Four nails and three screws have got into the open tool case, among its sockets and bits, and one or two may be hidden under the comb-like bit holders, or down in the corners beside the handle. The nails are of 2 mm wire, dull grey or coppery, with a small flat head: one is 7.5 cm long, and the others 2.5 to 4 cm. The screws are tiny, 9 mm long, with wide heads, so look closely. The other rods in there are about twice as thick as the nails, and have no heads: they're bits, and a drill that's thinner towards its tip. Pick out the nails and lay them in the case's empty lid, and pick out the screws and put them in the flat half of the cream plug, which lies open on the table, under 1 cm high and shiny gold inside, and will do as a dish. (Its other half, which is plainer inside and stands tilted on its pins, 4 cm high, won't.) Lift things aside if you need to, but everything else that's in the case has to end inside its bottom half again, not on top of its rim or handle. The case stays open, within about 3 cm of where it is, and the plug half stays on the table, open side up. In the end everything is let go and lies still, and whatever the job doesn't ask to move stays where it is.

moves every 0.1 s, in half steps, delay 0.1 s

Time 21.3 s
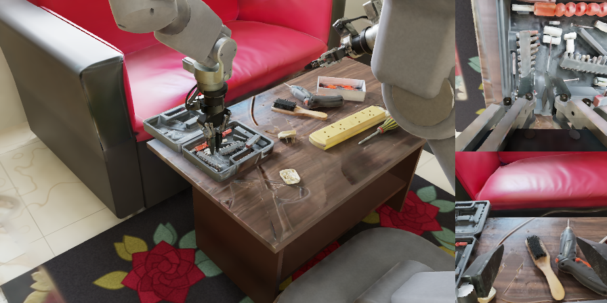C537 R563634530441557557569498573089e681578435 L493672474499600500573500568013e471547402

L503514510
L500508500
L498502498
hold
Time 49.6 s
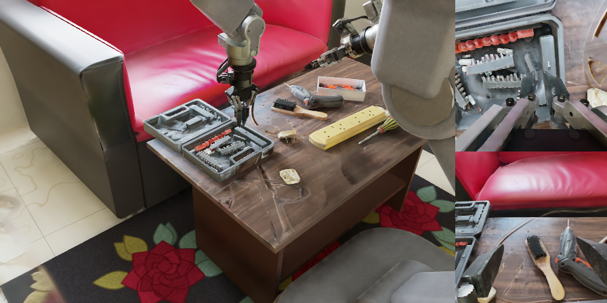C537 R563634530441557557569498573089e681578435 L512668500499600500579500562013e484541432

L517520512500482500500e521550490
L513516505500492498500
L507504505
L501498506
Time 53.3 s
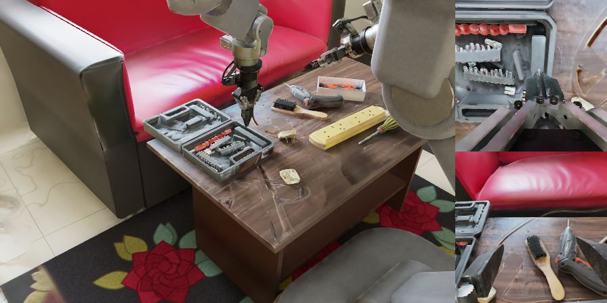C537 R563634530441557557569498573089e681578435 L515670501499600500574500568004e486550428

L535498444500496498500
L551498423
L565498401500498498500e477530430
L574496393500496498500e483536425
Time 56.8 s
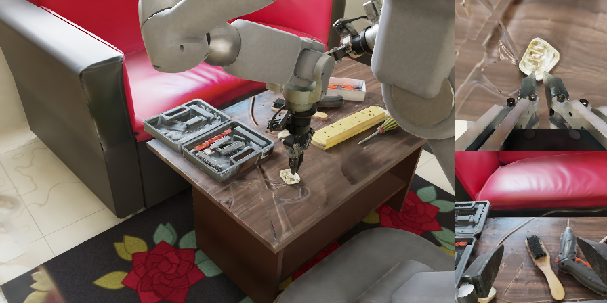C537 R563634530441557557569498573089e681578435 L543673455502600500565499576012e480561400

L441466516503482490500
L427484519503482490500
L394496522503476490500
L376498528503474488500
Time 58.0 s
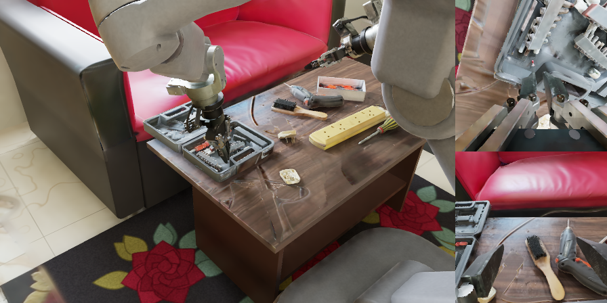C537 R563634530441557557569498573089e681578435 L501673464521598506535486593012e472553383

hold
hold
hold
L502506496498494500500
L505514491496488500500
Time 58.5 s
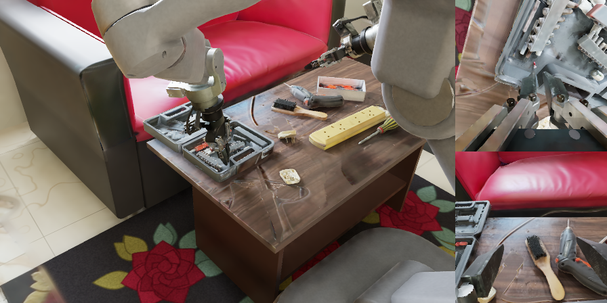C537 R563634530441557557569498573089e681578435 L501674464521598506534487593012e473556382

L505518493498492500500
L502520498
L498518500e514520497
L500516498e516522496
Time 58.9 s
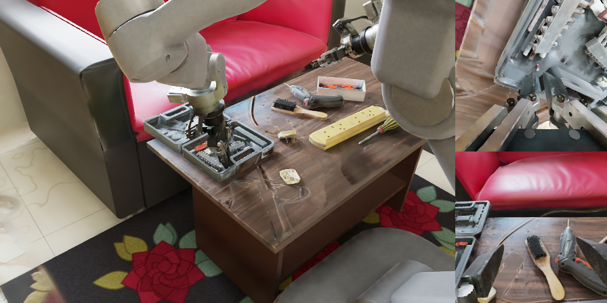C537 R563634530441557557569498573089e681578435 L501678463520598506530488595012e474558382

L504512498
L500508500
L500508500
L500508500
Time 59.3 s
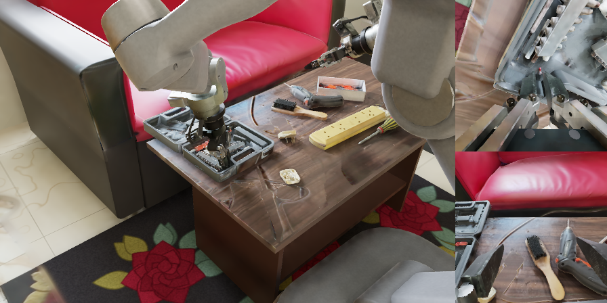C537 R563634530441557557569498573089e681578435 L502680463520598506530488595012e476560382

L500506500500500500494
L500506498498500500494
L502506496
L502502496
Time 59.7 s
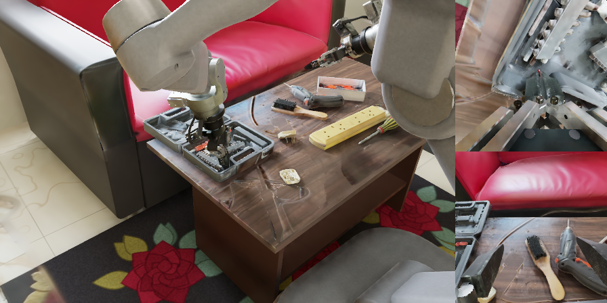C537 R563634530441557557569498573089e681578435 L502680463520598506530488595004e476560382

L502502496
L502502496
L502492496
L502480496
L498464500
L495454507e496496478
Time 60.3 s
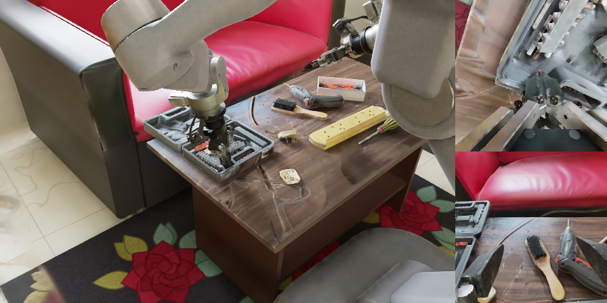C537 R563634530441557557569498573089e681578435 L502677461521598504530489595004e476559381

L495456511e500500478
L501464508
L500480504
L498490504
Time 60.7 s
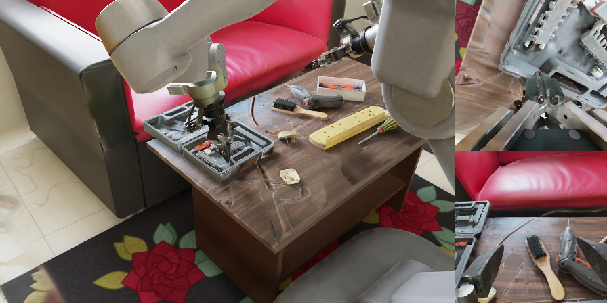C537 R563634530441557557569498573089e681578435 L502671462521598505530489595004e475559379

L496494504
L494496505
L494496505
L494496505
L496496504
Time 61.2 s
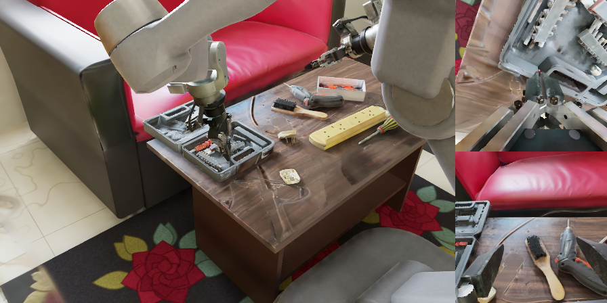C537 R563634530441557557569498573089e681578435 L502671462521598505530489595004e475558378

L496498502
hold
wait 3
L518500496500504502500
L534498495501508506500
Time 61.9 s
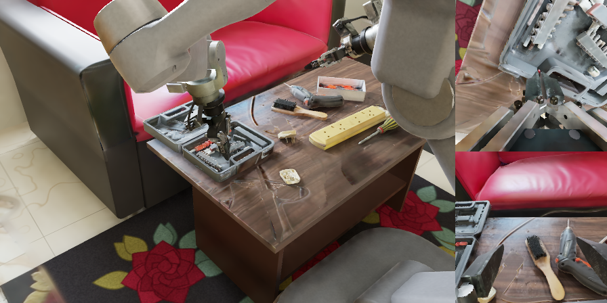C537 R563634530441557557569498573089e681578435 L502670463520598506530488595004e475559378

L573498483499518510500
L604500476497526512500
L634498473497532512500
L638496473499534514500e533540527
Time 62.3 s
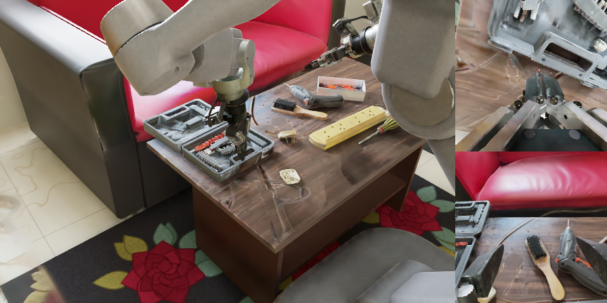C537 R563634530441557557569498573089e681578435 L514669461511599503542493590004e477561380

L628496472499532512500e533540531
L614496473497526508500
L582510480497520508500
L565522486499516506500
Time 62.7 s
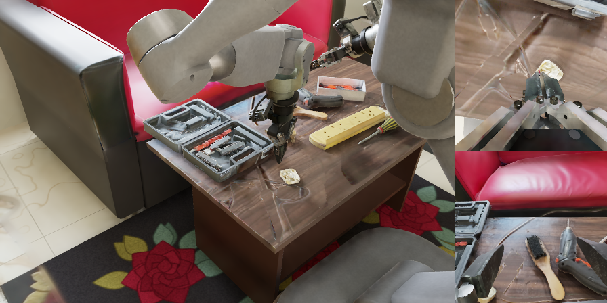C537 R563634530441557557569498573089e681578435 L537669457501600501561498579004e483568387

L535536485498510504500
L515544489
L503530492e501500510
L505512491e497496510
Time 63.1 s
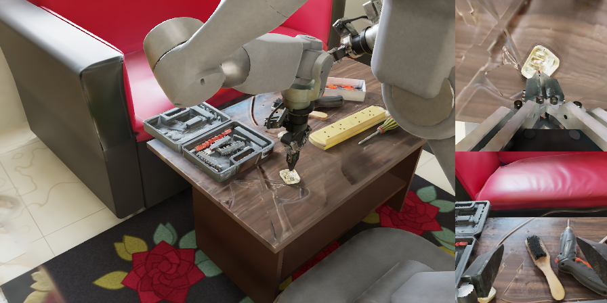C537 R563634530441557557569498573089e681578435 L542675455499600501564500577004e486571390

hold
L504502500
L506502499
L504500500
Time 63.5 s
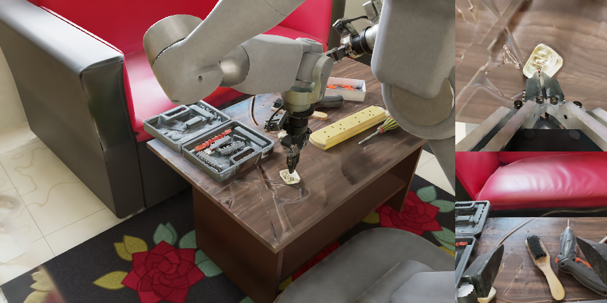C537 R563634530441557557569498573089e681578435 L542675455499600501564500576004e486570391

L502500498
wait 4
L500512500
L500526498
L500522496
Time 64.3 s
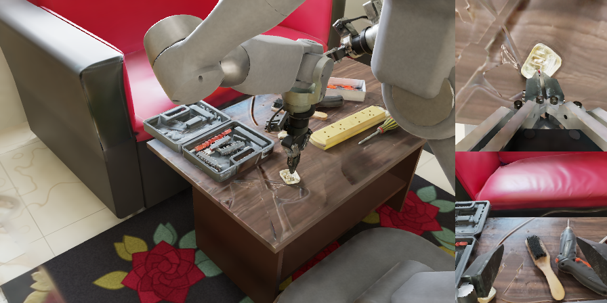C537 R563634530441557557569498573089e681578435 L542677455499600501564500577004e486570391

L501510494
L502502500500500498508
L504502500500500498508
L500502498500500500506
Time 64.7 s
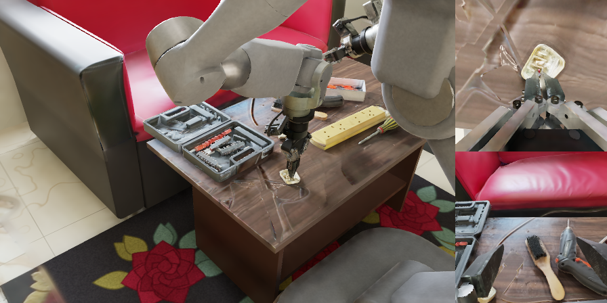C537 R563634530441557557569498573089e681578435 L542679455500600501565500576010e486571392

Le497496506
Le497496506
hold
hold
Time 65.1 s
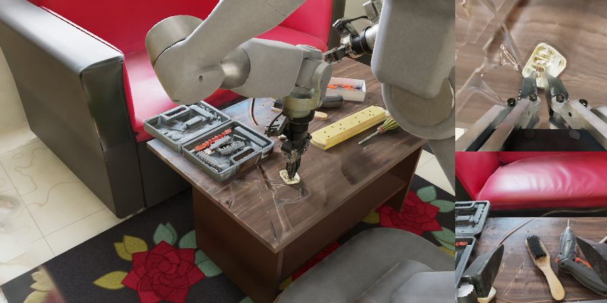C537 R563634530441557557569498573089e681578435 L542679454499600501564500576011e486570392

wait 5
L500480500
L500460500498502498500
L494448517498506496505
L483444536498510496505
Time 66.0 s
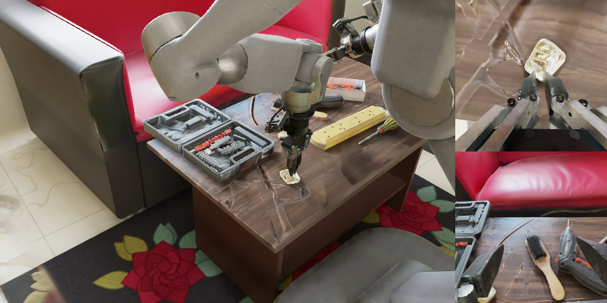C537 R563634530441557557569498573089e681578435 L542673454501600499566500575012e484568393

L465464558498512496500
L455484573498512496500e487472551
L440496592498510496500e494472565
L429500601496512496500
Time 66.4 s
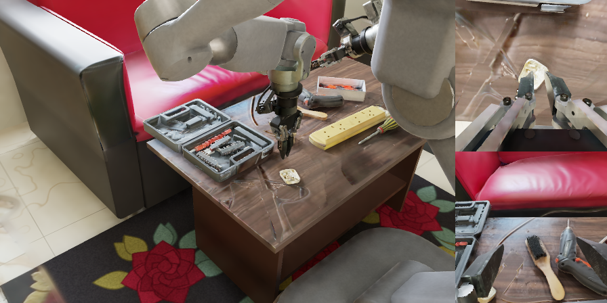C537 R563634530441557557569498573089e681578435 L535668467505600496573499568015e482564401

L436506588496510496500
L445510572496508498500
L468526541
L480536526
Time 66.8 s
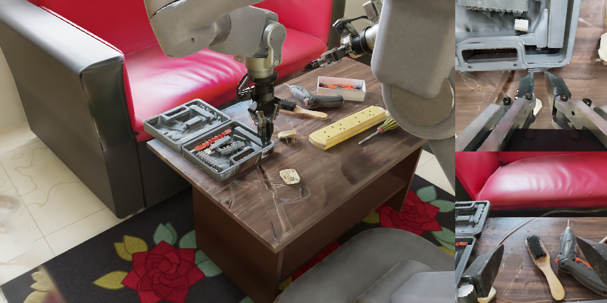C537 R563634530441557557569498573089e681578435 L526670480507599493578499563015e483561411

L492528505e505498516
L500514496e499494508
hold
hold
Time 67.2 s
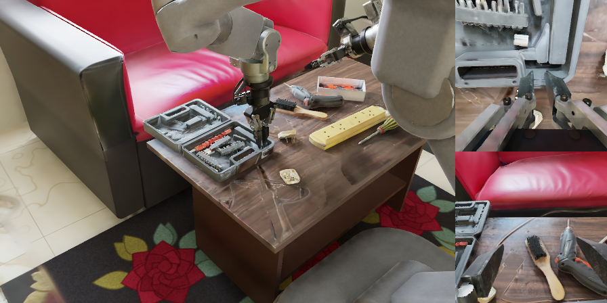C537 R563634530441557557569498573089e681578435 L524674482507599492578500563015e485561415

hold
hold
L500506500500502500500
L500512500502504498500
L500512500
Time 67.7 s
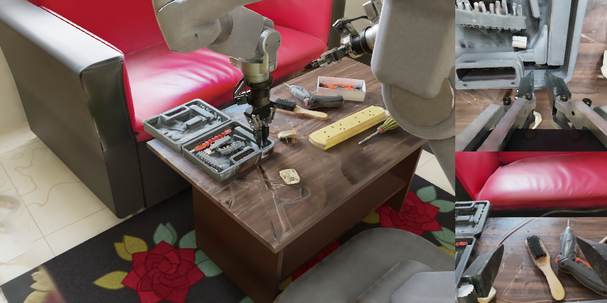C537 R563634530441557557569498573089e681578435 L525674482507599493578499562015e485560415

L500514496
L500518496e501492514
L504516496e500490516
L496510498
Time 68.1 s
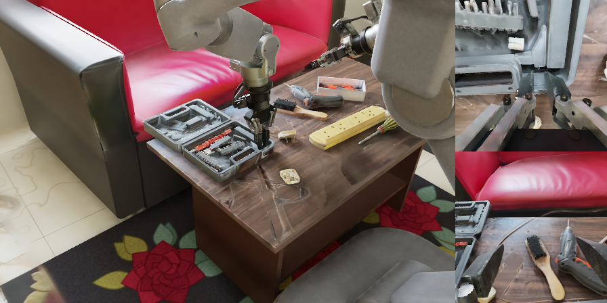C537 R563634530441557557569498573089e681578435 L525677482508599493579498562015e485560416

L496508500
L500508500
L500508498
L502510498e501492512
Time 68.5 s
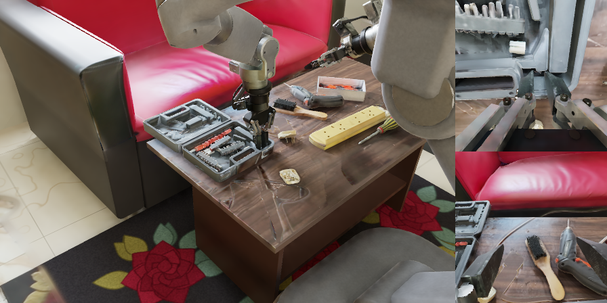C537 R563634530441557557569498573089e681578435 L524678483508599493579498562015e486559417

L500510498e501490514
L496506500
L496506500
L500500500
